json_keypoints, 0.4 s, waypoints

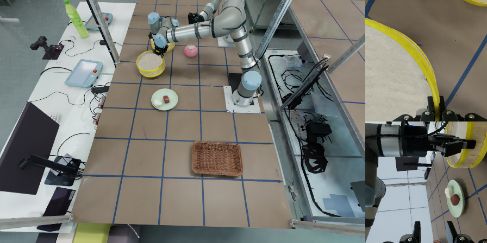R 420 -20 259, 53 82 -21, -12 -18 -98, 35. L 622 45 115, -9 -7 -99, -85 -51 11, 8. Camera 447 1126 1014, 0 -48 -88, -100 -3 2
{"right": {"points": [356.5, -118.4, 284.8, 423.4, -15.0, 286.4, 416.8, -24.7, 232.2]}, "left": {"points": [632.2, 53.3, 234.3, 609.6, 37.3, 116.7, 633.5, 51.8, 113.5]}}

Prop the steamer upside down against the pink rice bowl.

{"right": {"points": [361.6, -110.8, 283.1, 428.7, -7.5, 285.3, 422.2, -17.2, 230.6]}, "left": {"points": [636.9, 136.9, 336.9, 577.7, 75.5, 251.8, 590.5, 84.5, 238.9]}}
